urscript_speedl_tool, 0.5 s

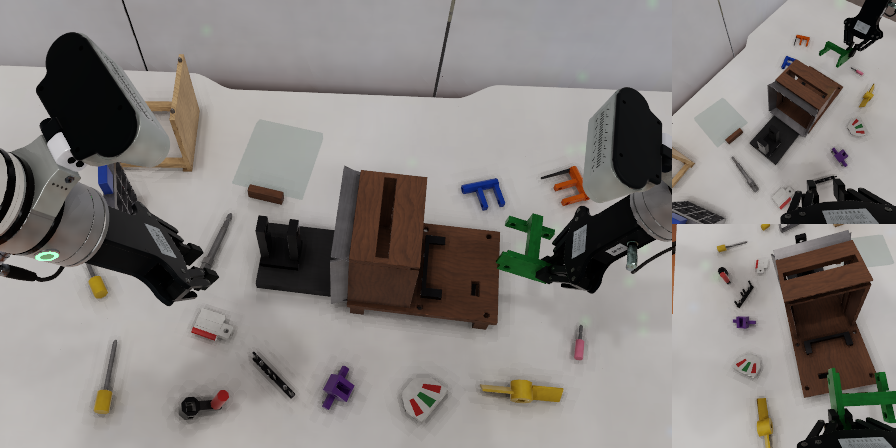R 218 672 292, -41 91 -1, 25 12 96, 7. L -119 550 243, 40 90 19, 54 -7 -84, 23. Camera 776, 0 89 46, 100 0 0

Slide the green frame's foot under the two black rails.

speedl(in_tool([0.087, -0.053, -0.022, 0.15, 0.18, -0.16]), a=5) # right
rq_move(255) # right
speedl(in_tool([0.087, 0.049, 0.015, -0.20, 0.00, 0.23]), a=5) # left
rq_move(163) # left
